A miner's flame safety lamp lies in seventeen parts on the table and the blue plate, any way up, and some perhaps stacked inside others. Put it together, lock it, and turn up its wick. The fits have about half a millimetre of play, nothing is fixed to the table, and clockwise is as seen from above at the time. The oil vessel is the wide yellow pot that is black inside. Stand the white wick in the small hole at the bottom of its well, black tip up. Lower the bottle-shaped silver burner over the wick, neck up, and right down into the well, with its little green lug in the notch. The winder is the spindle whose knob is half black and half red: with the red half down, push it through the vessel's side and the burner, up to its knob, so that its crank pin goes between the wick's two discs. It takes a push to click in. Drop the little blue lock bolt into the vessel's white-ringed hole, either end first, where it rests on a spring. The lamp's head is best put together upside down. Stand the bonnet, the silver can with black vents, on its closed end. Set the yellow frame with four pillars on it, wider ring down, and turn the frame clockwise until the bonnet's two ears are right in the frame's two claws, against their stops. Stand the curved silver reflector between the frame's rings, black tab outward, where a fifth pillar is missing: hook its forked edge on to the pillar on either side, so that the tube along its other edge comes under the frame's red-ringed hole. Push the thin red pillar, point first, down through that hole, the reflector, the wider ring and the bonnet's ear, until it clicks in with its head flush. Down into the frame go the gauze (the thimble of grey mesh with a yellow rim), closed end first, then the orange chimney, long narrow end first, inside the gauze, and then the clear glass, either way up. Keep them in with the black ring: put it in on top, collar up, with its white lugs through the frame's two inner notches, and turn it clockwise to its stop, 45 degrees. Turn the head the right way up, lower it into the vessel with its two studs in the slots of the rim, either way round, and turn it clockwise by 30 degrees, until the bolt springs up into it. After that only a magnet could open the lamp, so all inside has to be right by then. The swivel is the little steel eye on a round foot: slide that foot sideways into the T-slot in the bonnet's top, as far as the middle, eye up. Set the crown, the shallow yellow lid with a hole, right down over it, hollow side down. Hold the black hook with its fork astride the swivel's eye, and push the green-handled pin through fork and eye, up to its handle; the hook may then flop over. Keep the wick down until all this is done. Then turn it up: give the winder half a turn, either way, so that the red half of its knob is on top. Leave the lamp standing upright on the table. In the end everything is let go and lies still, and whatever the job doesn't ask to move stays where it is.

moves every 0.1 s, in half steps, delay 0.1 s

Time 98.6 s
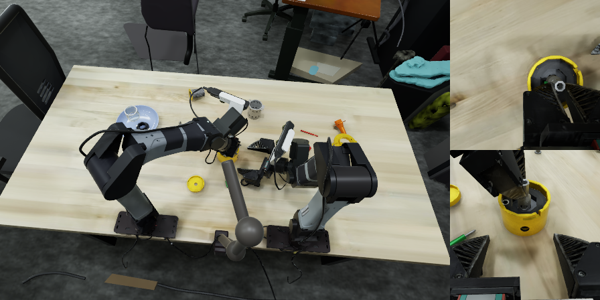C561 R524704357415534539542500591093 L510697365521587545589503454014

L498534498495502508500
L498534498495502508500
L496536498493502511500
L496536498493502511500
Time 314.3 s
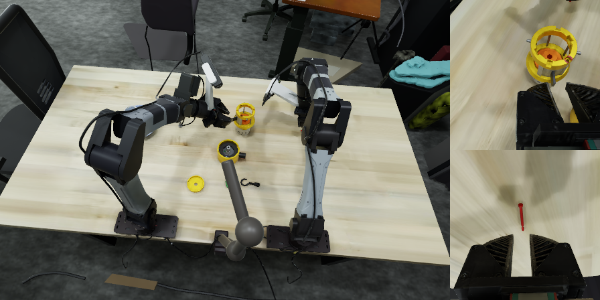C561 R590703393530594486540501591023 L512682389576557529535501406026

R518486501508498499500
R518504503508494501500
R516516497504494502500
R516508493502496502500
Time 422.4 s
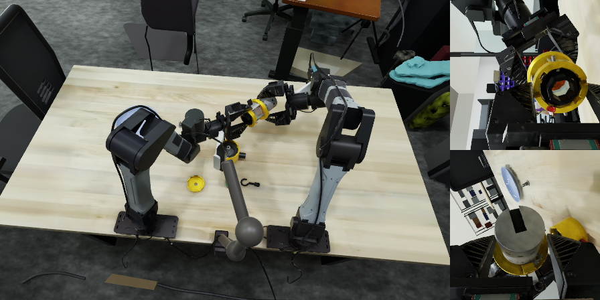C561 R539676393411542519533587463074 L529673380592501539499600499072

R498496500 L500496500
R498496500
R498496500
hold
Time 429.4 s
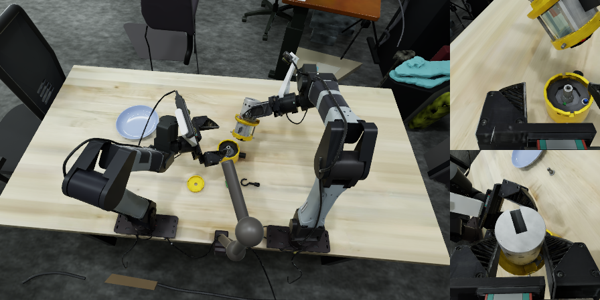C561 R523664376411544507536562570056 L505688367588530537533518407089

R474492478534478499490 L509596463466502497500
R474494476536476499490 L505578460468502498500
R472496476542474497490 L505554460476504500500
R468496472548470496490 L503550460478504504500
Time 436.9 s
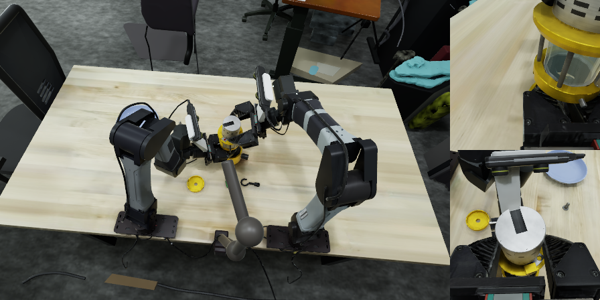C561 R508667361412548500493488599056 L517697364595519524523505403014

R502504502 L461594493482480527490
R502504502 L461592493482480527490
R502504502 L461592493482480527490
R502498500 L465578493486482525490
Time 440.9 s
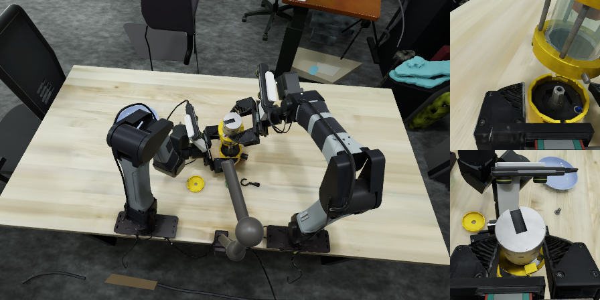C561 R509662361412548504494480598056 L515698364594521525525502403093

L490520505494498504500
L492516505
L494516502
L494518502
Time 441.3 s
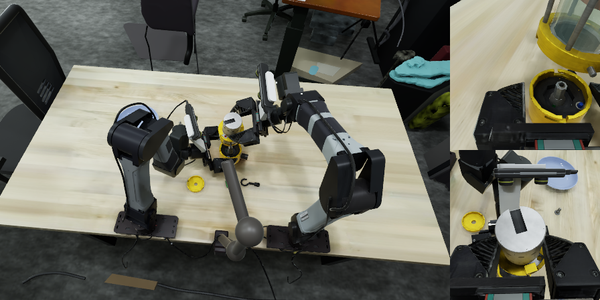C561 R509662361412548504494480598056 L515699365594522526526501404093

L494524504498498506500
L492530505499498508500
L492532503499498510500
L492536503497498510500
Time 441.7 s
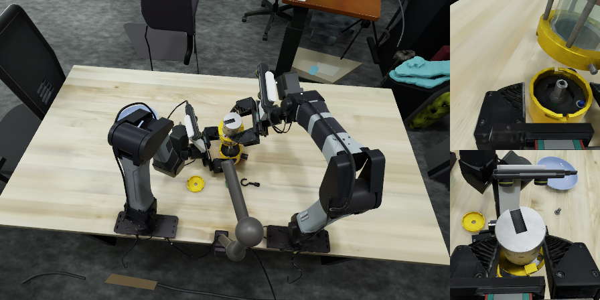C561 R509662361412548504494480598056 L514700365594523526526501403093

L494532504497498508500
L494532504497498508500
L494534502497498510500
L494530504497498508500
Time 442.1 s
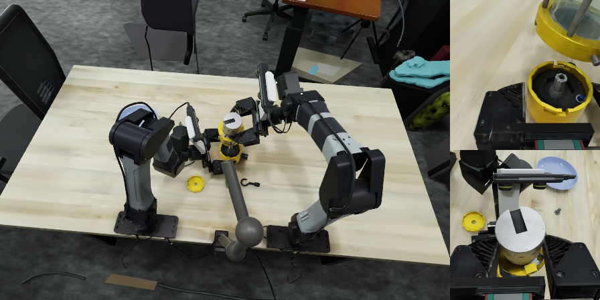C561 R509662361412548504494480598056 L514703364593526525525500403093

L494530504499498508500
L494530504497498508500
L494530504497500510500
L494528504499500510500
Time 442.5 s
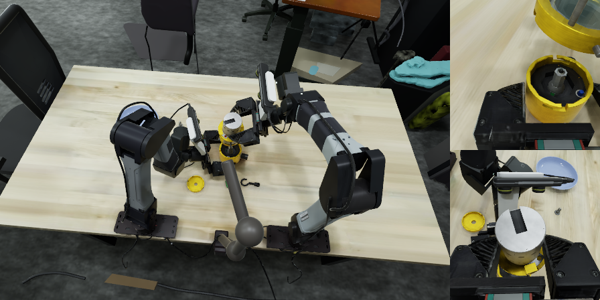C561 R509662361412548504494480598056 L514706363593529524525499403093

L497522508503500508500
L499518508503500508500
L499520508501500508500
L499518510500500506500
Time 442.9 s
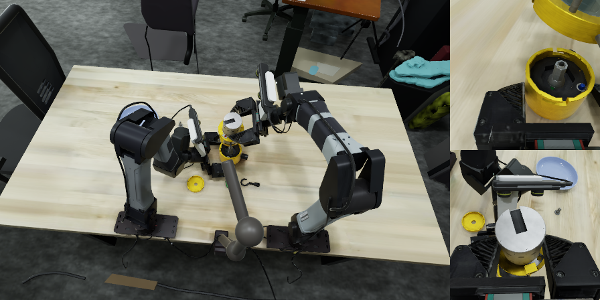C561 R509662361412548504494480598056 L513708362592532523525499403093

L501512510
L501510510
L501510510
L501510510
L501510510
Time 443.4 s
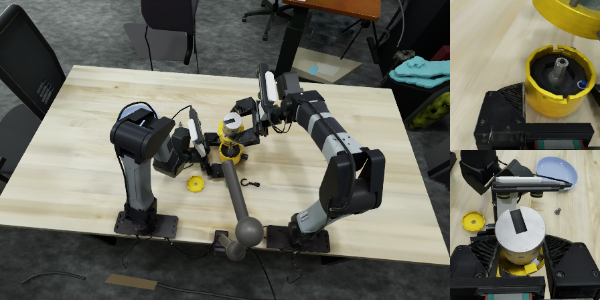C561 R509662361412548504494480598056 L513709362592533523524499403093

L501506510
L501504508
L500502506
L498502504
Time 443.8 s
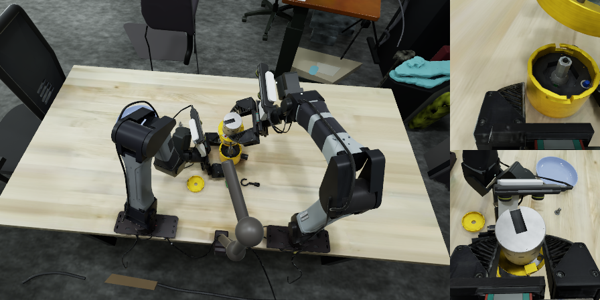C561 R509662361412548504494480598056 L513710363591534523524500403093

L498500504
hold
hold
hold
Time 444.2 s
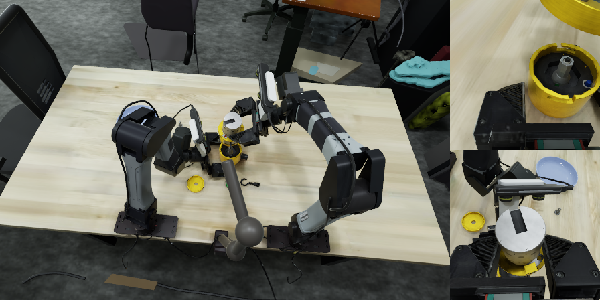C561 R509662361412548504494480598056 L513710364591534523524500403093

hold
L500500500500500500493
L500500500500500500493
L500500500500500500486
L500500500500500500486
L500500500500500500486
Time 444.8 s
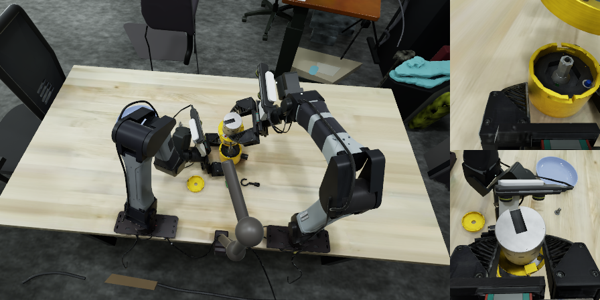C561 R509662361412548504494480598056 L513710364591534523524500403084

L500500500500500500493
R506510506496502500490 L500500500500500500493
R511516513492504499490 L500500500500500500493
R511528513488508501490
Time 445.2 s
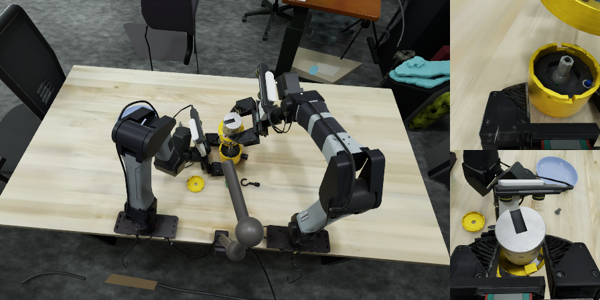C561 R508662361412548504494480598056 L513710364591534523524500403084

R509530507488508501490
R510532501486510501490
R512536493482508499490
R511540491482508499490
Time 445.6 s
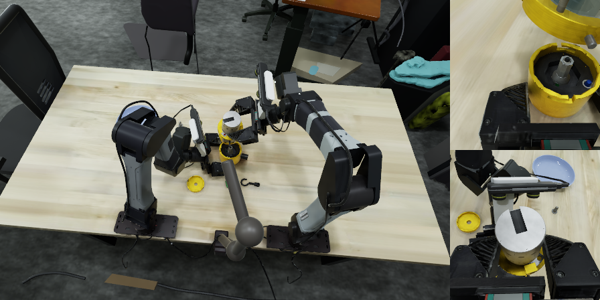C561 R508664363412547505496481598056 L513710364591534523524500403084

R512538493484508499490
R511542491484508499490
R511544491484508499490
R511538491486508499490
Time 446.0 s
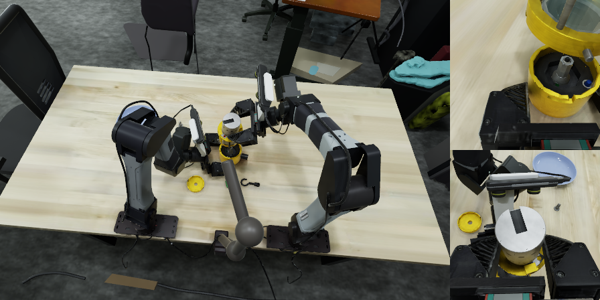C561 R508666363412547506498484599056 L513710364591534523524500403084

R511532491486506499490
R513526491488506499490
R511524491490504499490
R511524491490504499490
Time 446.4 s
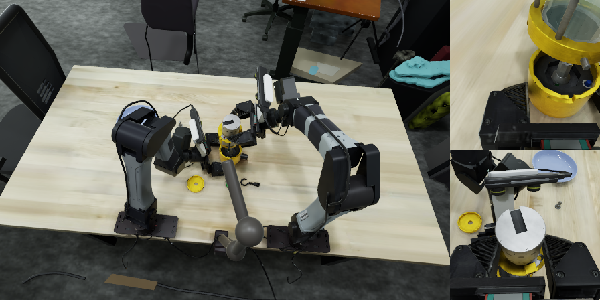C561 R508668363412547506499486599056 L513710364591534523524500403084

R511524491490504499490
R512518493492504499490
R508510497
R504504498
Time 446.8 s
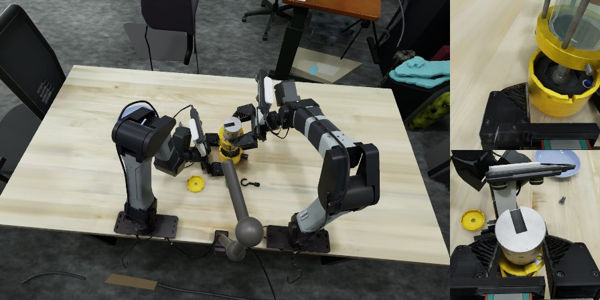C561 R509670362412548506501490599056 L513710364591534523524500403084

hold
hold
hold
hold
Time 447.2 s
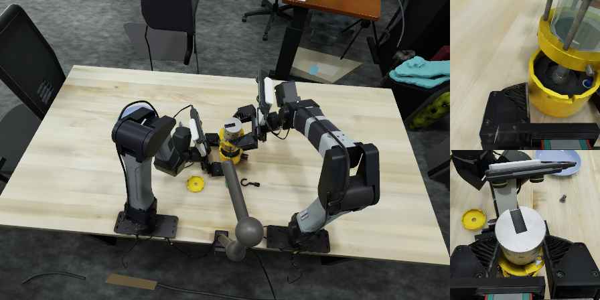C561 R510671362412548505501491600056 L513710364591534523524500403084

R500508502498500500490
R500516504496500498490
R500526506492500499490
R499534510490500499490
R499526508492500499490
R499522508
R499518508496500500490
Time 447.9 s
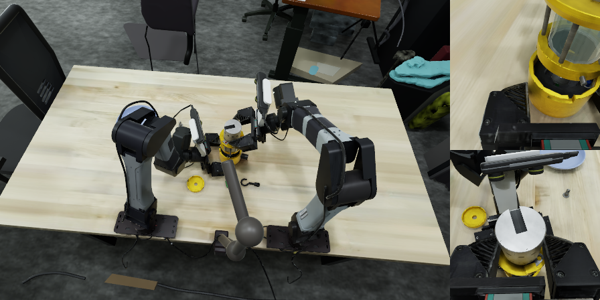C561 R510675363413549504501495600056 L513710364591534523524500403084

R499520508
R498522504492500499490
R498522504492500499490
R498524504492498499490
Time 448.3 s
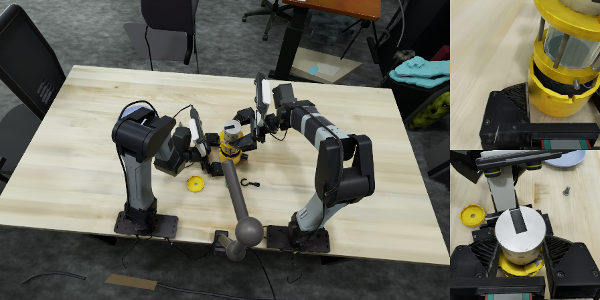C561 R510677364413549503501496600056 L513710364591534523524500403084

R498520504494498500490
R498512504
R498504504
hold
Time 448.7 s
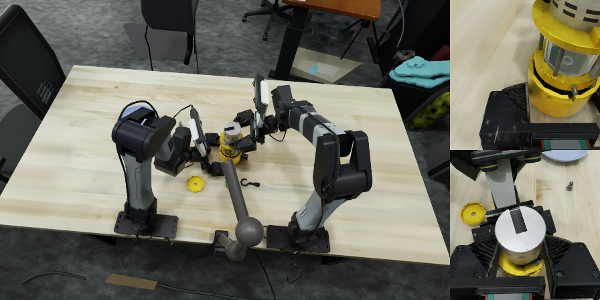C561 R510680364413550502502500600056 L513710364591534523524500403084

hold
hold
hold
R498496502
R498494502
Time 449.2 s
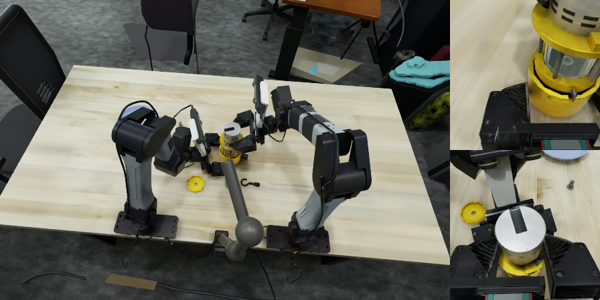C561 R510681364413550501501500600056 L513710364591534523524500403084

R498492502
R498492502
R498494502
R498494502
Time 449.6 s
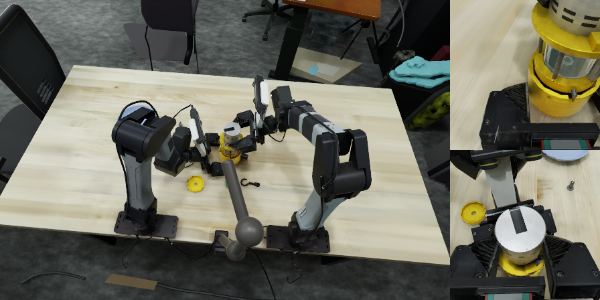C561 R510681364413550501501500600056 L513710364591534523524500403084

R498494502
R498496502
hold
hold
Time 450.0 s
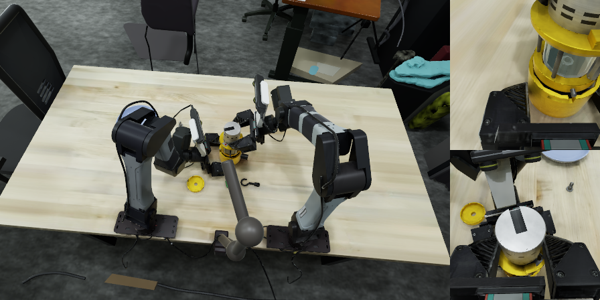C561 R509680364413549501501499600056 L513710364591534523524500403084

hold
R496498500
R494498498
R494498498
R494498498
R496500498
hold
R496500498
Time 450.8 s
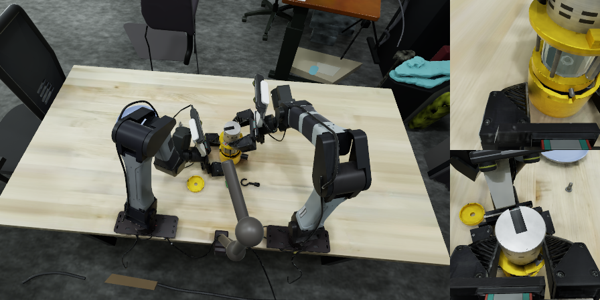C561 R509680365413549501501499600056 L513710364591534523524500403084

R496500498
R498500496
R498500496
R498500496
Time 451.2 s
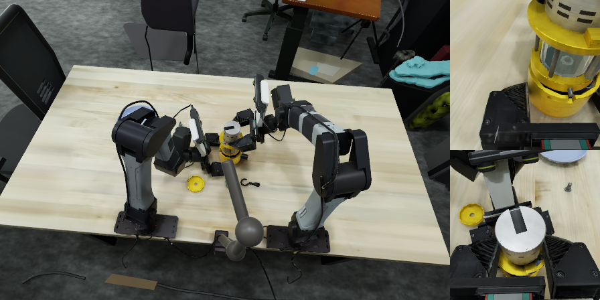C561 R509680365413549502502499600056 L513710364591534523524500403084

R496496500504498500490
R496490504506496500490
R498494500504496498490
R500500496502498494490
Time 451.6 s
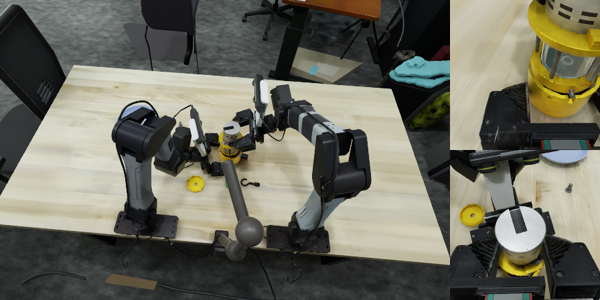C561 R509679365413549501501499600056 L513710364591534523524500403084

R500508494500498494490
R500508496502498494490
R502506498
R502504498
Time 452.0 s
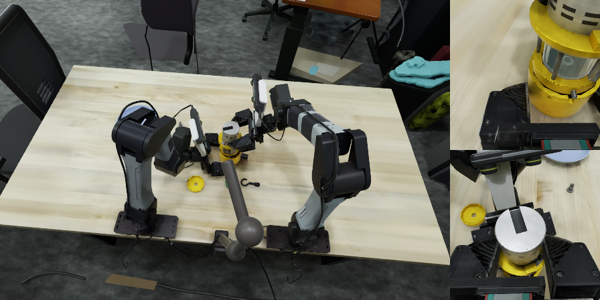C561 R508680364413550501501500600056 L513710364591534523524500403084

R502504498
R502502498
hold
hold
hold
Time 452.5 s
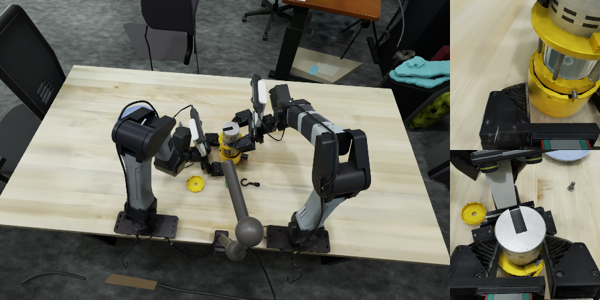C561 R509680364414551500500500600056 L513710364591534523524500403084

hold
hold
hold
hold
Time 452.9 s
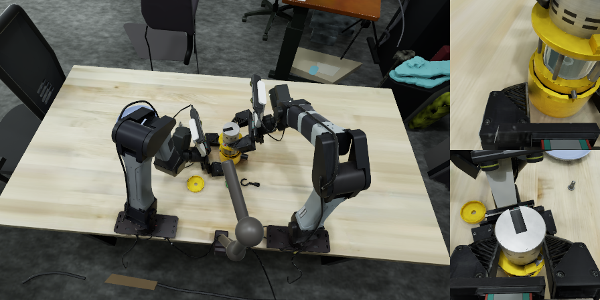C561 R509680364414552500500499600056 L513710364591534523524500403084

R502498502
R504498504500502500490
R504498506
R504498506
R504498506
R504500504
R504500504
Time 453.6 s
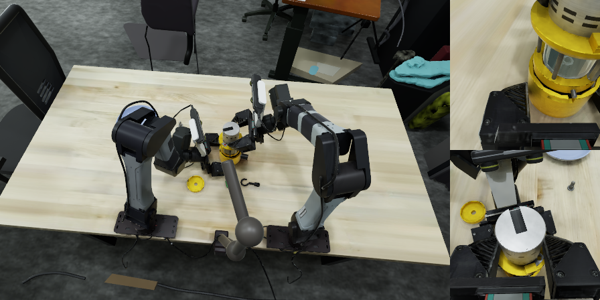C561 R509680364414552500500499600056 L513710364591534523524500403084

R504500504
R504500504
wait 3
R502500500
R502506500
R502512500496500500490
R502518500
R502522500492500499490
R502528500490500499490
R502532500490500499490
R500526502492500499490
R500526500492500499490
R502520500496500498490
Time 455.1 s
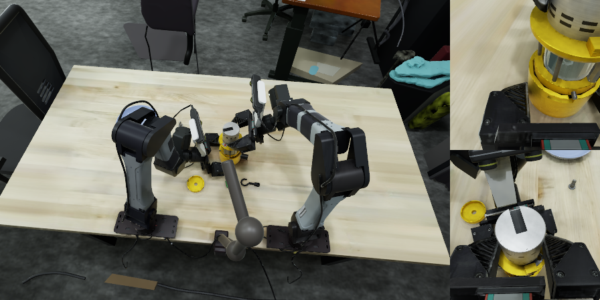C561 R509681364414552499500501600056 L513710364591534523524500403084

R502512498
R502512498
R502514498
R502512500
R502512500
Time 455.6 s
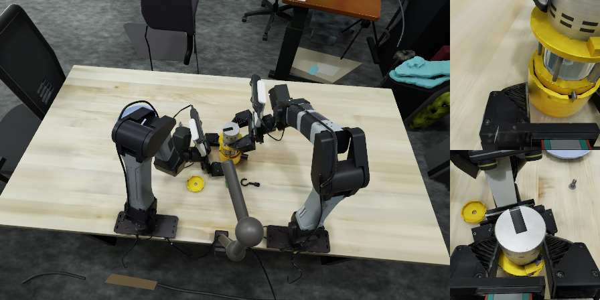C561 R509681364414552499500501600056 L513710364591534523524500403084

R500512500
R500512500
R500512500
R500512500
R502512500
R502512498
R502512498
R500512498
R500512498
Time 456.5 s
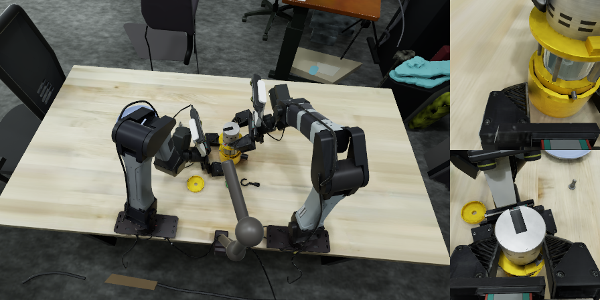C561 R509681364414551499500502600056 L513710364591534523524500403084

R502512498
R502510498
R502512498
R504510500
R506512500
R506510502
R508510503500502498490
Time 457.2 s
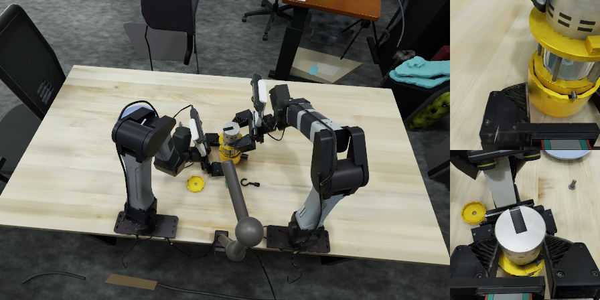C561 R509681364414551499500502600056 L513710364591534523524500403084

R506510504
R506510504
R504510502
R504510502
R504510502
R504510502
R504510502
R504508502
R504508502
R504508502
R506510502
R508508503502502496490
R510510505502504496490
R510500505
